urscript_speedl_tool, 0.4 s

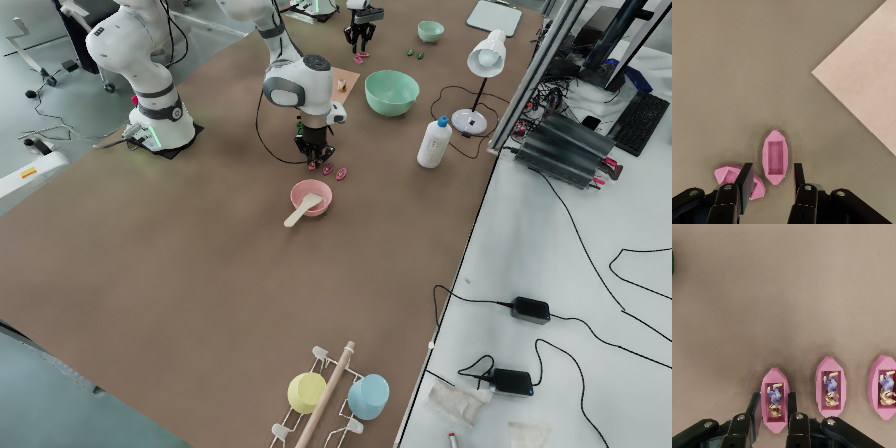R -18 864 838, 0 100 0, 90 0 -44, 25. L 149 834 1478, 6 99 -13, -90 -1 -44, 37. Camera 883, 5 82 57, 100 -6 0

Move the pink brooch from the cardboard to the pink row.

speedl(in_tool([0.006, 0.001, 0.000, 0.00, 0.00, 0.00]), a=5) # right
rq_move(255) # right
speedl(in_tool([0.000, 0.000, 0.004, 0.00, 0.00, 0.00]), a=5) # left
rq_move(149) # left
